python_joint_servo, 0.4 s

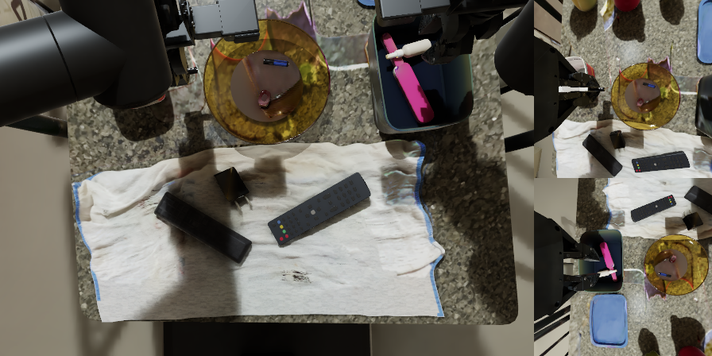R joints -87 -47 97 -91 -7 37 73, 523 -238 134, -1 2 -100, 99 12 -1, 32. L joints -99 26 -112 -93 52 65 -38, 478 132 107, 0 -1 -100, -99 -16 0, 9. Camera 287 -3 857, 4 0 -100, 1 -100 0
right.servo_j([-1.518, -0.818, 1.697, -1.592, -0.124, 0.649, 1.279])
right.gripper.move(0.032)
left.servo_j([-1.729, 0.457, -1.952, -1.624, 0.906, 1.137, -0.659])
left.gripper.move(0.009)

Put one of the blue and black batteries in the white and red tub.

right.servo_j([-1.483, -0.691, 1.702, -1.637, -0.122, 0.613, 1.254])
right.gripper.move(0.037)
left.servo_j([-1.793, 0.643, -2.082, -1.672, 0.789, 0.981, -0.751])
left.gripper.move(0.000)
